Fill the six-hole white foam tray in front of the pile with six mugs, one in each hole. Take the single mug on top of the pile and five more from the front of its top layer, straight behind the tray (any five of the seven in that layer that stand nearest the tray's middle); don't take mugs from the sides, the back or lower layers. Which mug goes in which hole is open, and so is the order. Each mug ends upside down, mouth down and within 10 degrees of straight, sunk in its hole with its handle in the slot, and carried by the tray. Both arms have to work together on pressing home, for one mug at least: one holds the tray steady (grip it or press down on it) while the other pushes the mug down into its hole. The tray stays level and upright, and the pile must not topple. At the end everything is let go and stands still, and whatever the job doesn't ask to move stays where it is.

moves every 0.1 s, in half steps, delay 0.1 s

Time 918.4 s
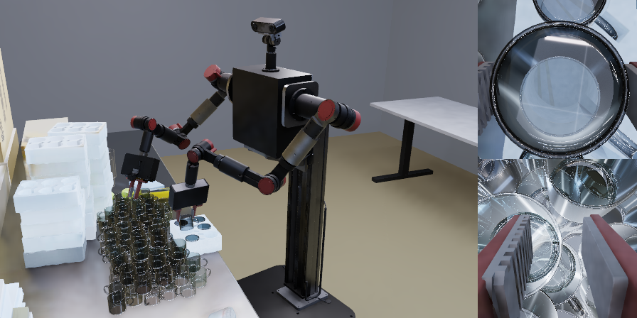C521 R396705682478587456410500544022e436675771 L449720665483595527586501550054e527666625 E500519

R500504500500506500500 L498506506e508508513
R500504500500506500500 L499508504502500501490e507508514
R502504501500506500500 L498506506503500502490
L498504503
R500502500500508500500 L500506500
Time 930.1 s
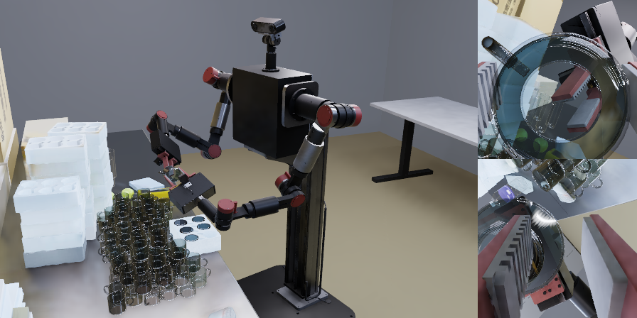C521 R436675669520553418546569556022e472680749 L441668654437471572577467554053e550681632 E500519

R508522510509490518500 L516522498484502494490
R506524509510490517500 L517522500484504494490
R506524509510492517500 L517522500483504493490
R509522508509492518500 L514522500483502493490
R507522507509490518500 L516524501484502494490
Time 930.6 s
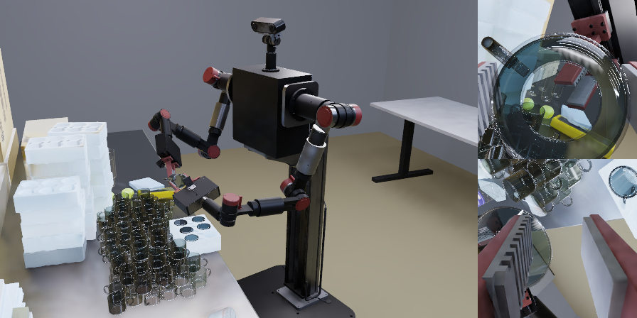C521 R438681672517563425529570565022e470681752 L445674654437486577577471557053e554683629 E500519

R507524507510490517500 L516524501484502494490
R507522507510490517500 L516524501483502493490
R507522507509490518500 L516522501483502493490
R507522507509492518500 L514524500484502494490
R507522507510492517500 L514524500484504494490
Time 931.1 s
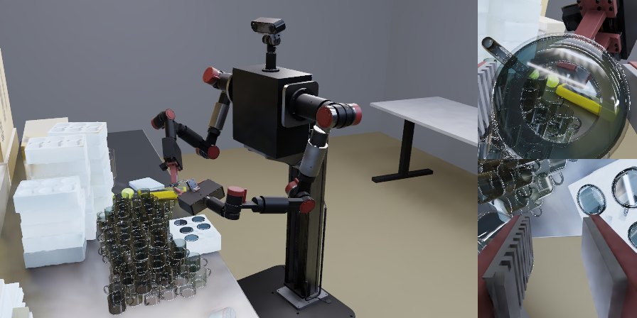C521 R440687674513573432510567574022e470682755 L449681654439502579576475560053e558684627 E500519

R508524506509492516500 L516522501486504495490
R508524506508492513500 L516522501488502497490
R510524507507494512500 L516524501488500497490
R508522506507494512500 L515524503489502495490
R507524507507494512500 L515524503489502495490
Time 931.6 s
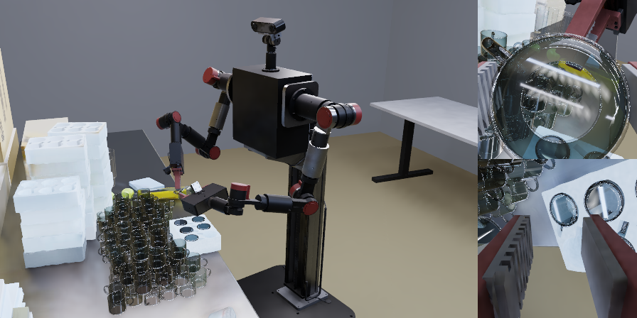C521 R443694675507579439496561579022e470684759 L454687655441514579577479561053e561685625 E500519

R508522506507494512500 L516522501489502498490
R508522506508492513500 L516522501488502497490
R507522504509490516500 L513522502484502494490
R507524504509490518500 L515522503483502493490
R508524506509492518500 L515524503483502493490
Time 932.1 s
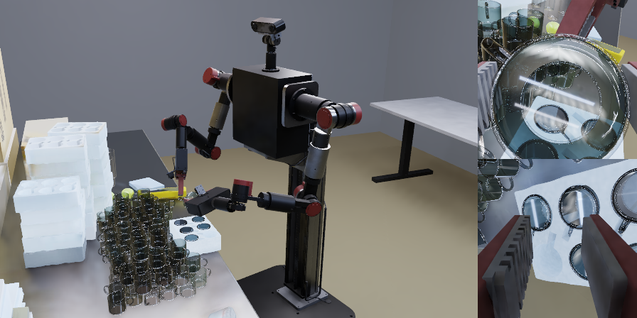C521 R445700677501584445482554582022e471685762 L458693655443526578577484562053e564686624 E500519

R508522506509492518500 L515524503484504494490
R508522506509490518500 L515522503484504494490
R507522504510490517500 L515522503483502493490
R507522504510490517500 L515524503484502494490
R508524506509490518500 L514524500483504496490
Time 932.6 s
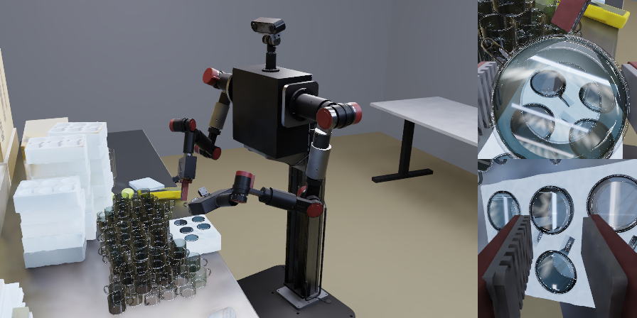C521 R447707678491588453467542584022e471686764 L462700656447541574578488562053e565686624 E500519

R508524506509492518500 L514522500483502493490
R507522504509490518500 L515522503484502494490
R508522503510490517500 L514524505483504496490
R507522504510492517500 L515524503483502493490
R508520503509490518500 L515520503484502494490
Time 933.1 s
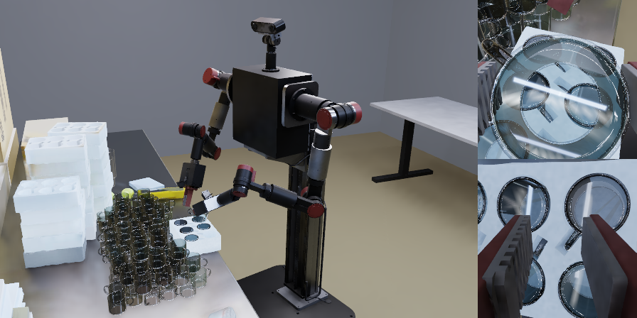C521 R449713680480589460453527584022e471686766 L466706657452555568579494561053e566687623 E500519

R504510501505494511500 L509512501492502497490
R503510502504496508500 L507512500492502497490
R505516503507494512500 L509516501488502497490
R506514502507494512500 L508514503491502496490
R504512501505494511500 L509512501491500496490
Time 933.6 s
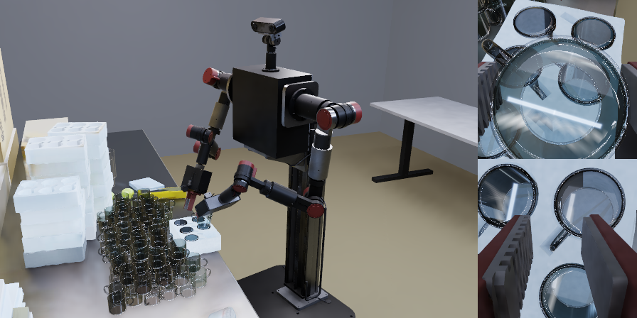C521 R450717680472589464445516582022e471687767 L468710658455564563580497560053e567687624 E500519

R503512502505494511500 L509512501491502496490
R503510502506494509500 L506512502492502497490
R503508502504496508500 L504508501492500497490
R503508502504496508500 L507508500492500497490
R504508501503496507500 L506508502494502498490
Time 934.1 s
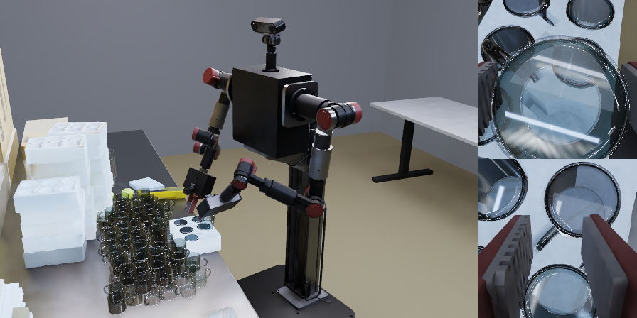C521 R451721681465588468440505580022e472687768 L471714658458571557580500560052e567687624 E500519

R503506499503498507500 L504508501496502499490
R502506501504498505500 L504506501496500499490
R504506501504496505500 L504508501494500498490
R504506501504496505500 L504506501494502498490
R502506501 L503506499
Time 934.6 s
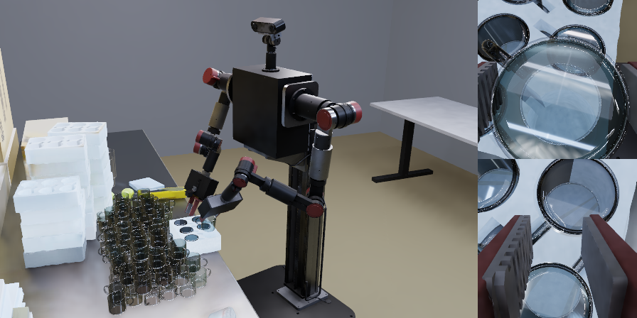C521 R451723682461587469438500578022e472687768 L472716658459574554581501559052e567687625 E500519

R500506500 L502506497
R500508500 L502506497
R500508500 L502508497
R500508500 L502508497
R500508500 L503506495
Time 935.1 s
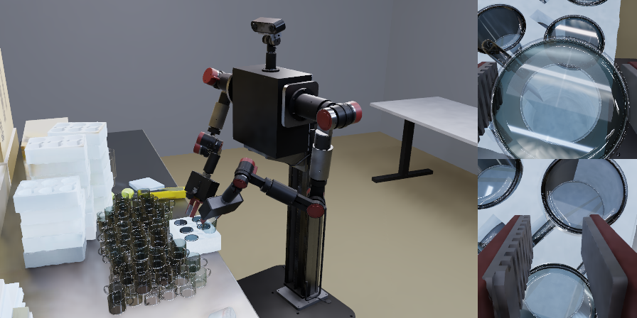C521 R452725681461587469437499578022e472687768 L473717658460574554581501558052e568687624 E500519

R500504500 L502504497
hold
hold
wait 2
R500502500499500502484 L501502498
R499506502497500501484 L502506497
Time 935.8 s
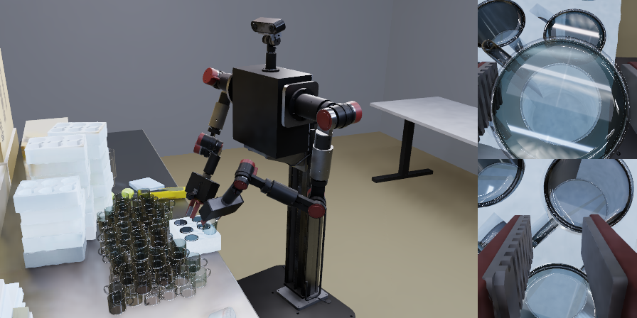C521 R452726681461587469437500578018e472687768 L473718657460574554581501558052e569687624 E500519

R497506501498500499493 L502508497
R497506501 L502508497
R497506501 L502506497
R497508501 L502506497
R497508501 L502508497
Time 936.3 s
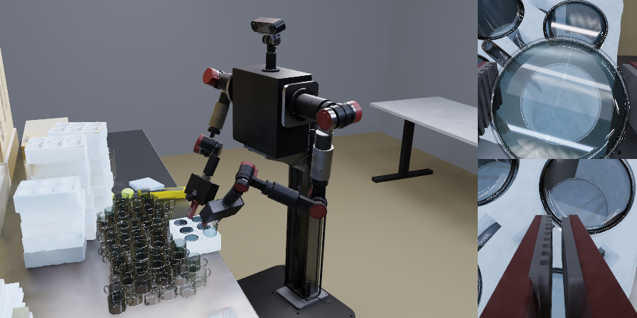C521 R451727681461586468437500578004e472687770 L474720656460574554581501558052e570687623 E500519

R497506501 L502508497
R500504500 L501506498
R500504500 L500508500
R500506500 L500508500
R500506500 L500508500498502499490
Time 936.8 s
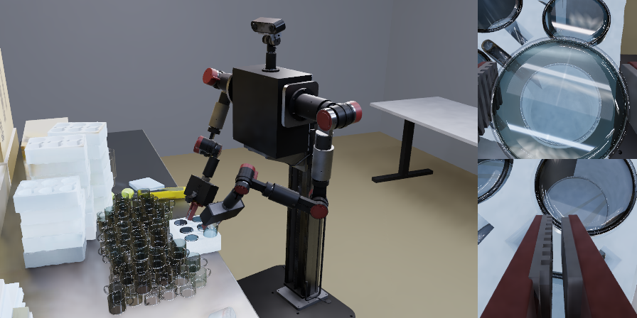C521 R451729681461586468437500578004e472688771 L474722656460574554581501558052e570687623 E500519

R500504500 L500508500
hold
hold
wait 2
R500504500
R500508500
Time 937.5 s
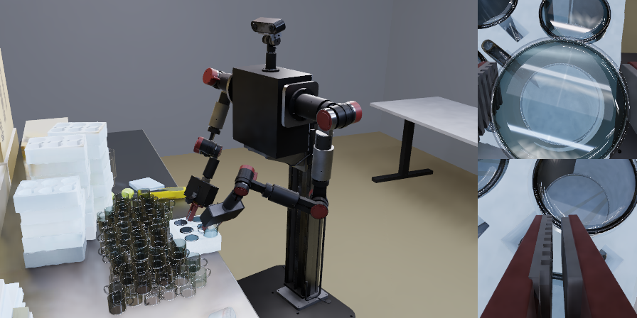C521 R451730681461586468437500578004e472688771 L474724656461574554582501558052e570688623 E500519

R500510500
R500508500
R500500500
R500500500
R499500502
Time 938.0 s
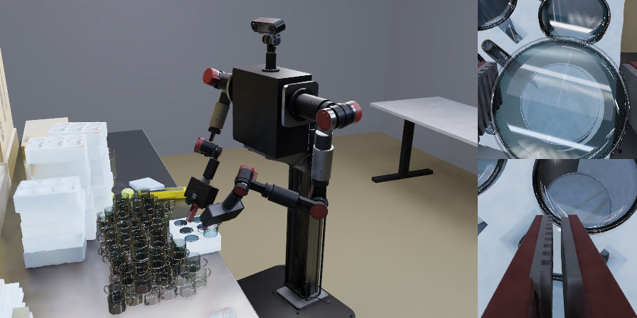C521 R451731681461586467437501578004e472688772 L474724656461575554582501557052e570688623 E500519

R501498503
R502498501
hold
R501502503
R501506503
R500504500
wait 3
L500502500497500498490
L499506502493500496490
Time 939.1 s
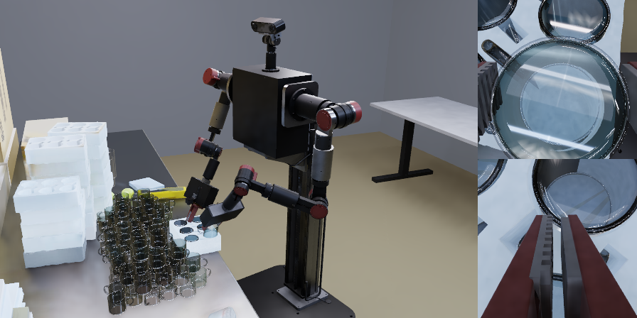C521 R451731681461586467437501578004e472688772 L474724656461575554582501557052e570687623 E500519

L498508503493500496490
L498508503493500496490
L499506502493500496490
L499506502493500496490
L497506501493500496490
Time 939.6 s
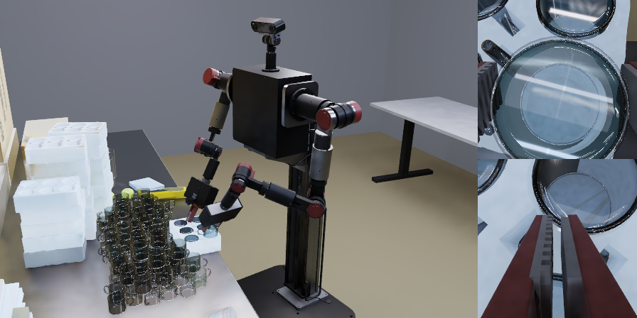C521 R451731681461586467437501578004e472688772 L473726657464579549582502557052e567687624 E500519

L498508503493500496490
L498508503493500496490
L496506502493500496490
L497506501493500496490
L499508502493498496490
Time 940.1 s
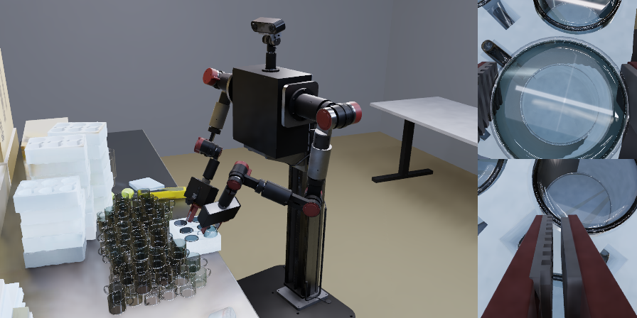C521 R451731681461586467437501578004e472688772 L473728658468583545582501557052e564687625 E500519

L498508503493498496490
L498506503493500496490
hold
hold
hold
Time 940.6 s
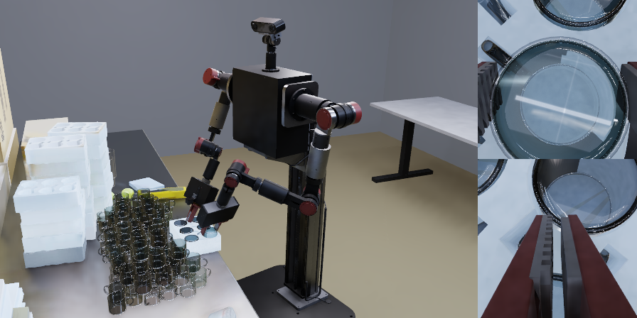C521 R451731681461586467437501578004e472688772 L473730658470586541582501558052e562686626 E500519

hold
L498500499500500500514
L500500500500500500510
L500498500
hold
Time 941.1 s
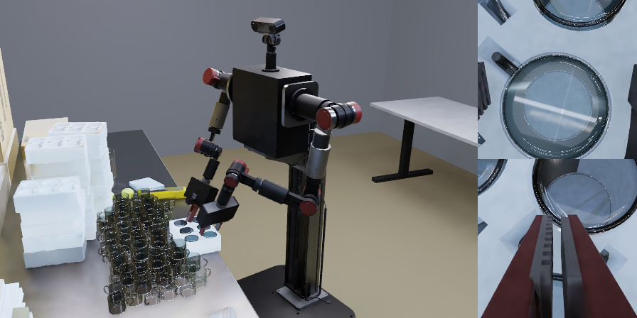C521 R451731681461586467437501578004e472688772 L473730658470586541582501558063e562686626 E500519

hold
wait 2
L500496500
L500490500
L500492500
hold
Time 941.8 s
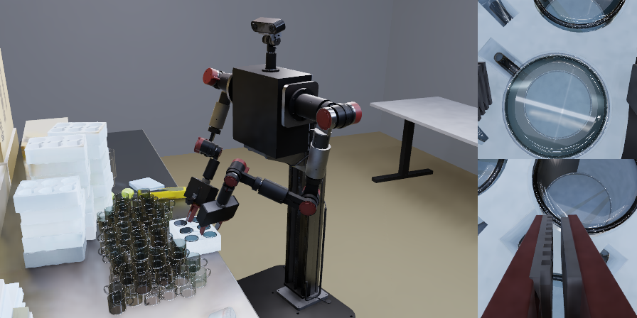C521 R451731681461586467437501578004e472688772 L473729658470586540582501558062e562686626 E500519

hold
hold
L500500500500500500460
L500500500500500500460
L500500500500500500460
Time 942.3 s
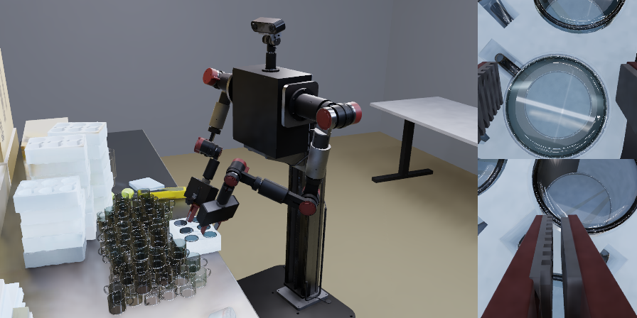C521 R451731681461586467437501578004e472688772 L473729658470586540582501558046e562686626 E500519

L500500500500500500472
L500500500500500500484
L500500500500500500495
hold
hold
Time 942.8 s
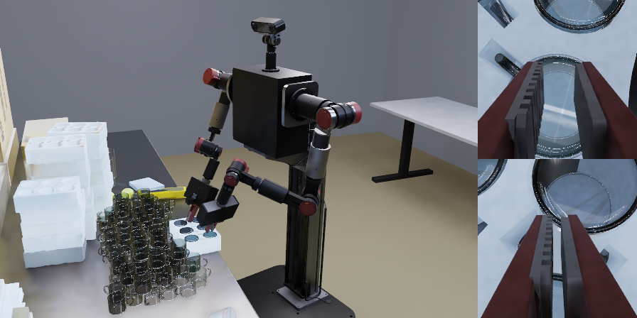C521 R451731681461586467437501578004e472688772 L473729658470586540582501558013e562686626 E500519

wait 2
L500502500
L500506500
L500508500
L500508500
L500508500
L500508500
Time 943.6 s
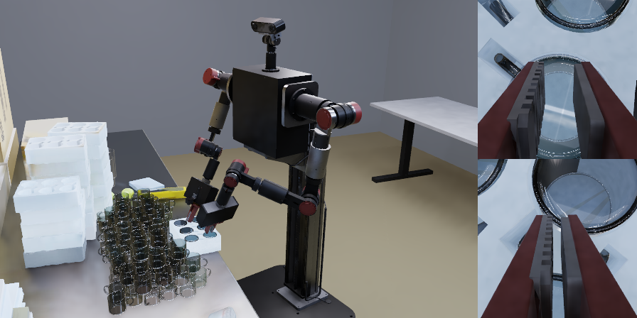C521 R451731681461586467437501578004e472688772 L472730658470586540582501558013e562686626 E500519

L500508500
L500508500
L500500500
L500500500
L501502498
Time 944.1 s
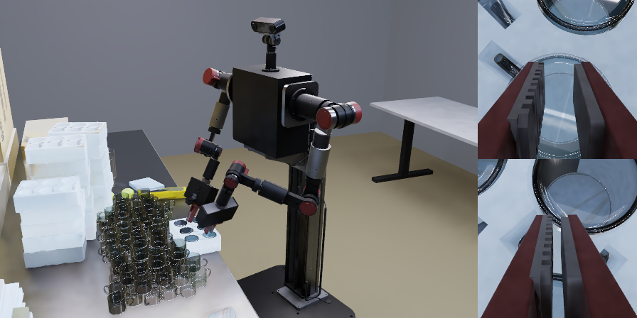C521 R451731681461586467437501578004e472688772 L472730658469586541582502558013e562686626 E500519

L501498498
L503498499
hold
L500502500
L500506500
L501504498
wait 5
R501482503500500500540 L500482500500500500540
R501462503500500500540 L500462500500500500540
